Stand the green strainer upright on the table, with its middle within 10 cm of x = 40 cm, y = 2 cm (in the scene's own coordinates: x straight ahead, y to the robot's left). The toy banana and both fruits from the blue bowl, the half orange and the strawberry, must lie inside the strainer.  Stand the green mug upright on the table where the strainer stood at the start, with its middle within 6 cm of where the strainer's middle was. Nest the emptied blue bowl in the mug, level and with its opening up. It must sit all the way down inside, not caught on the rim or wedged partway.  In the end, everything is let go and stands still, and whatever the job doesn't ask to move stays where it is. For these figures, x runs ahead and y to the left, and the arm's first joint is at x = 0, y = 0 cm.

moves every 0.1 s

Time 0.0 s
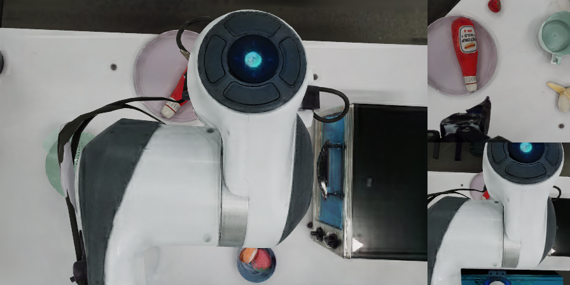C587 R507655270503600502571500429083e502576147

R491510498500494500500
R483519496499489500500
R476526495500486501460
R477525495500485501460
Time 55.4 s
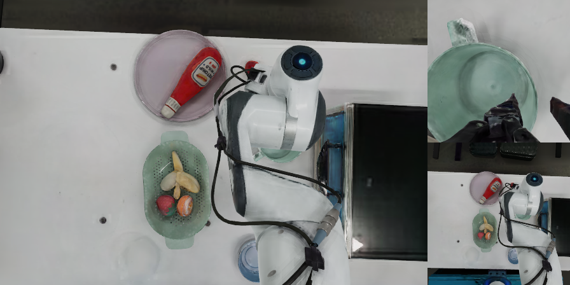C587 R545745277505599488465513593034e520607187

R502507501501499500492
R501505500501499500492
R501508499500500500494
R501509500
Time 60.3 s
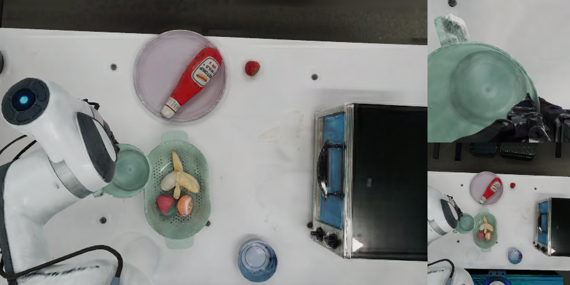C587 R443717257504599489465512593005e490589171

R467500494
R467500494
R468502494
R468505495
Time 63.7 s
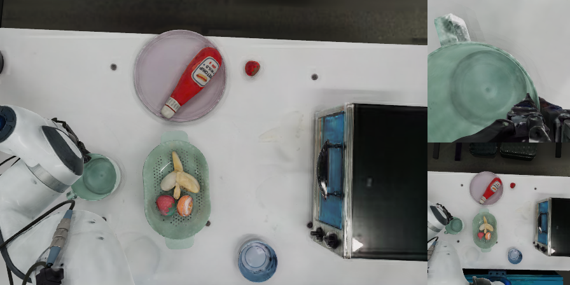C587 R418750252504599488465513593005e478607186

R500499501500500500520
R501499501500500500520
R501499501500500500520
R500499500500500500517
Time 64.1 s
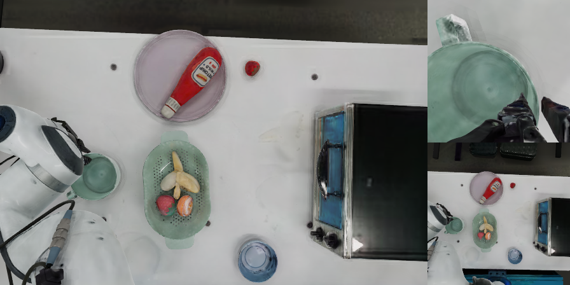C587 R418750252504599488465512593020e478607186

R500500500500500500508
hold
hold
R500487501
R500474502
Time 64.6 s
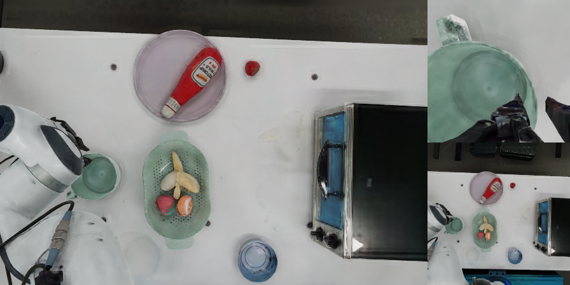C587 R418747253504599489465512593025e478606185

R504464500
R509466497
R518476491
R524481487
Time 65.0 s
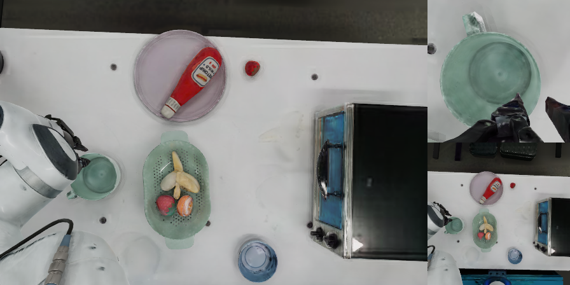C587 R423734251505599488465513593025e482598180

R529489483500500500510
R529494483500500500510
R529499482500500500508
R529499483
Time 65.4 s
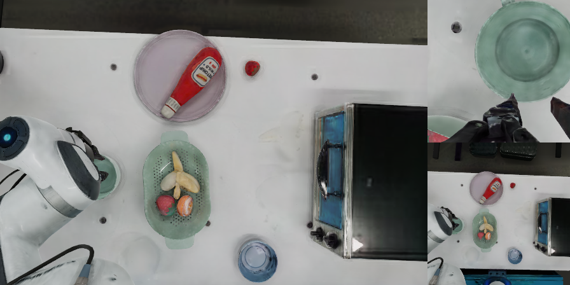C587 R435732244506599488465513593035e487590172

R529499483
R529500483
R529500483
R530499483
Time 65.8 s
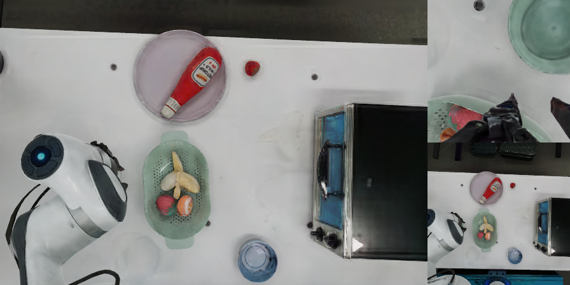C587 R448732237506599488465513593035e491585165

R530499482
R529499482
R528500483
R529499484
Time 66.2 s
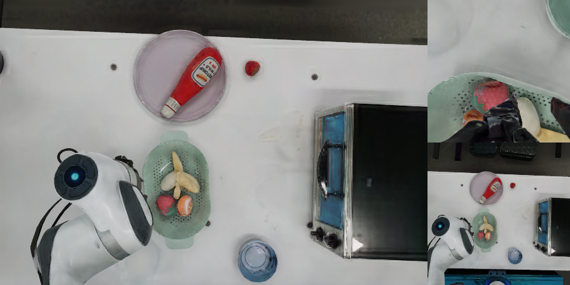C587 R460731230506599488465513593035e494580157

R530499483
R530499483
R530499483
R530499484
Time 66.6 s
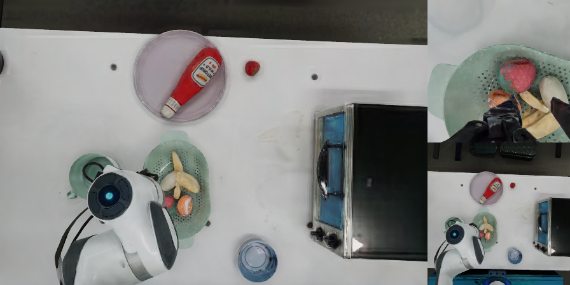C587 R473731223506599488465513593035e496577149

R530499484
R529499483499500501500
R529499483
R530499484
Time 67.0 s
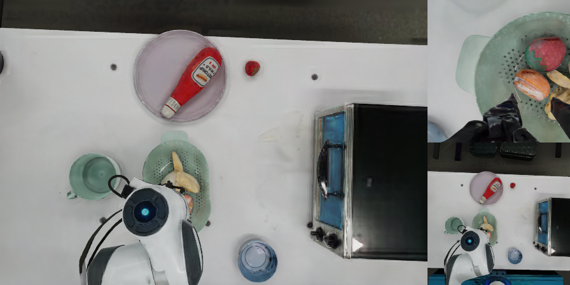C587 R485730216505599487465514593035e497575141

R530499484
R530499483
R530500483
R530501484
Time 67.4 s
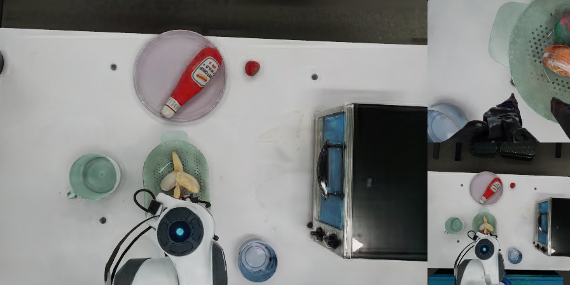C587 R497730209505599487465514593035e498573134

R530503484
R531504485
R531507485
R530509485
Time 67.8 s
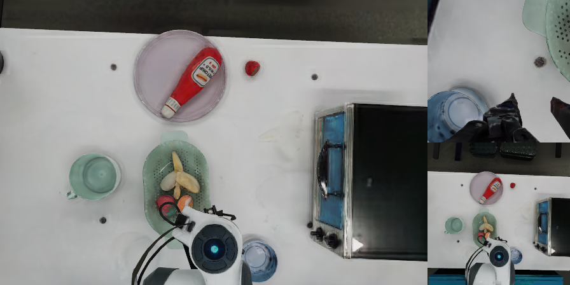C587 R510732202505599487465514593035e499573130

R529511485
R529512485
R526513487
R522513490
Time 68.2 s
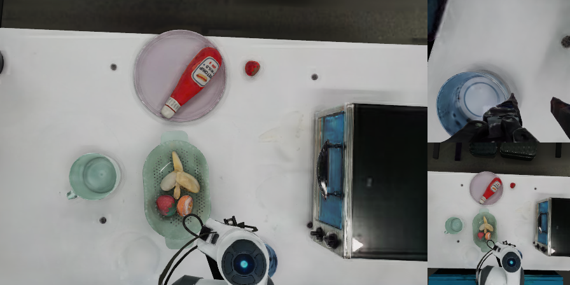C587 R520737196505599487465514593035e501573131

R517511493
R510505496
R508504497
R508504497
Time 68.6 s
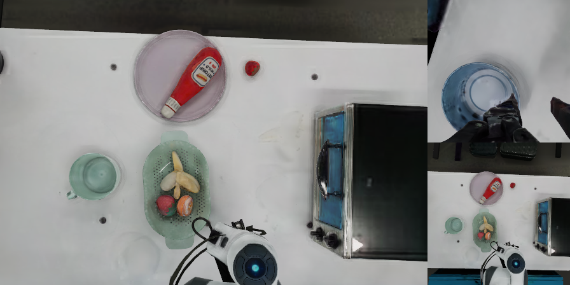C587 R525739194505599487465514593035e503573133

R510506496
R508506496
R506504498
R507504498
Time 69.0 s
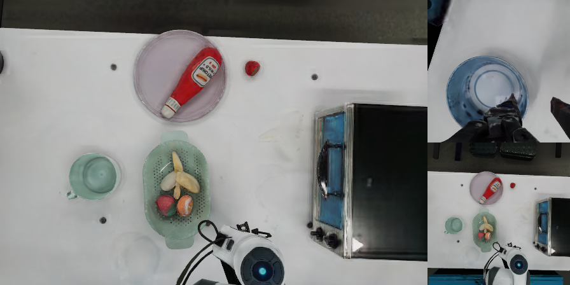C587 R528741192505599487465514593035e504574135

R507504498
R507504497
R504502499
R502501500
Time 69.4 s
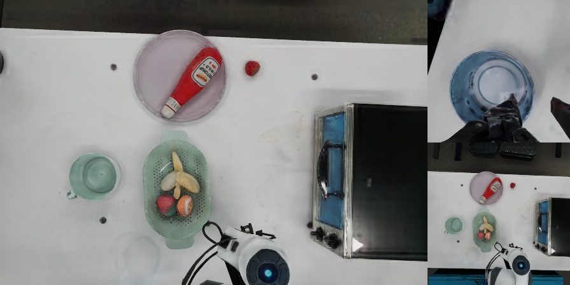C587 R530742191505599487465514593035e505574136

hold
hold
R500510501
R501516500
R502519501
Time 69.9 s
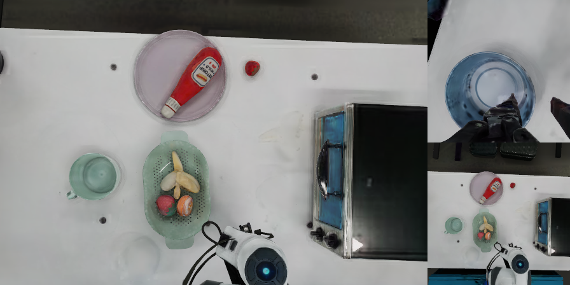C587 R529746191504599487465514593035e507575140

R503511502
R502507501
R501507499
R501509499
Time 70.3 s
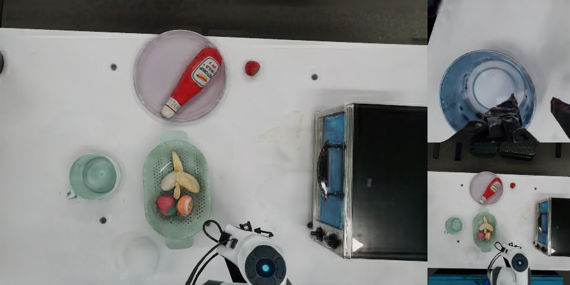C587 R530750191505599487465514593035e510576145

R501508500
R501507501
R502507501
R501505500500500499465
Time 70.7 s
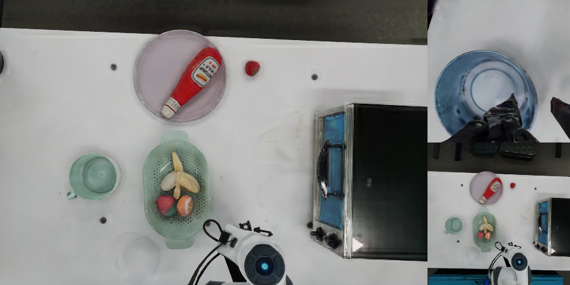C587 R530753191505599487465514593034e512577148

R501503500500500499465
R501500501500500499467
R501500501500500500476
R501500501500500500486
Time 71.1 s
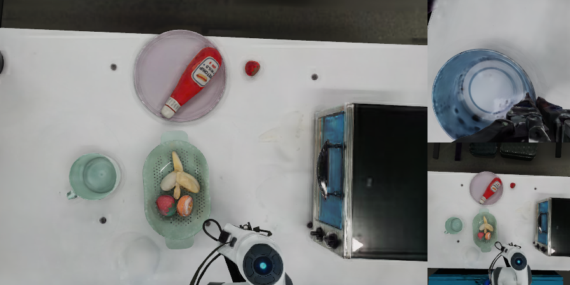C587 R530753191505599487465514593005e512578149

R500500500500500500494
hold
hold
R500487500
R500474500
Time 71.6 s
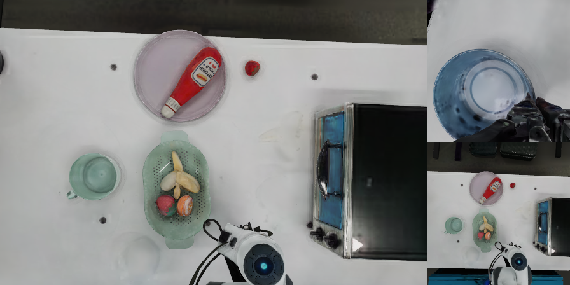C587 R530750191505599487465514593004e511577146

R500463499
R499463498
R498466499
R498465499
